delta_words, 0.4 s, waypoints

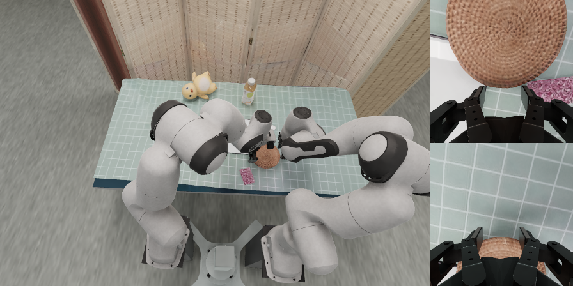R 353 1080 561, 1 100 0, 14 0 -99, 50. L 191 1083 543, -2 100 0, 13 0 -99, 50. Camera 1139, 2 87 49, 100 -2 0

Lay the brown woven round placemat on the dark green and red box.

R left 45 down 1 away 27 tipaway 0 close 1 L left 36 up 2 away 24 tipright 1 close 1
